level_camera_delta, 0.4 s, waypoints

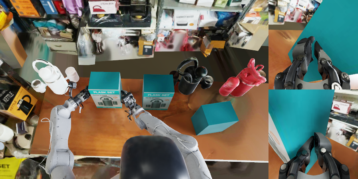R -87 1054 552, -60 -6 80, 80 -6 60, 0. L -280 1044 569, 66 12 74, 65 -58 -49, 0. Camera 1210, 0 88 47, 100 0 0

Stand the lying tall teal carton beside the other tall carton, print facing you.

R494510494500499500500 L504508502501502500500
